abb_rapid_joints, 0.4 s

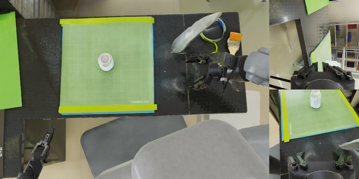R joints -12 -18 -53 134 54 -20 -22, 285 -236 90, 31 48 -82, 85 -53 0, 78. L joints 132 -34 -50 -113 -118 20 25, 275 262 60, 73 -60 -34, 26 -22 94, 15. Camera 120 19 1215, 15 -6 -99, -37 -93 0
T_ROB_R: MoveAbsJ [-11.8,-18.1,-53.1,134.0,53.8,-20.5,-22.5], vmax, fine, tool0;
T_ROB_R: g_MoveTo 77.7;
T_ROB_L: MoveAbsJ [132.2,-34.0,-50.4,-113.5,-117.7,19.7,25.1], vmax, fine, tool0;
T_ROB_L: g_MoveTo 14.5;

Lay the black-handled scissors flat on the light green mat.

T_ROB_R: MoveAbsJ [-12.9,-21.8,-51.3,129.7,49.4,-19.6,-30.4], vmax, fine, tool0;
T_ROB_R: g_MoveTo 78.3;
T_ROB_L: g_MoveTo 15.1;
